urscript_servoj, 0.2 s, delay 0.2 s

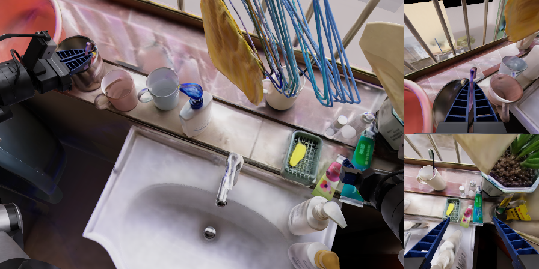R joints -67 -82 34 -126 105 -82 143, 443 -219 200, 59 8 -81, 16 -99 1, 102. L joints -8 52 36 -81 -85 -68 -30, 475 473 140, 83 -40 -39, -46 -89 -7, 7. Camera 165 34 859, 31 13 -94, 39 -92 0
servoj([-1.1684, -1.4353, 0.6004, -2.1988, 1.8323, -1.4316, 2.4875]) # right
rq_move(0) # right
servoj([-0.1462, 0.9153, 0.6353, -1.4058, -1.4906, -1.1893, -0.5171]) # left
rq_move(237) # left

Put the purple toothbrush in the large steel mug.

servoj([-0.1434, 0.8972, 0.6334, -1.3986, -1.4926, -1.1820, -0.4991]) # left
rq_move(255) # left
